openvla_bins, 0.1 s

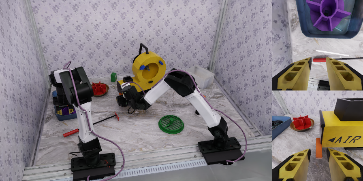R -80 40 1453, -41 -17 89, 89 -27 36, 37. L -371 115 1279, -9 76 65, 95 -13 28, 34. Camera 941, 0 -81 -58

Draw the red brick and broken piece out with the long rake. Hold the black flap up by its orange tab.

128 128 128 128 128 128 102 128 132 126 129 139 138 94
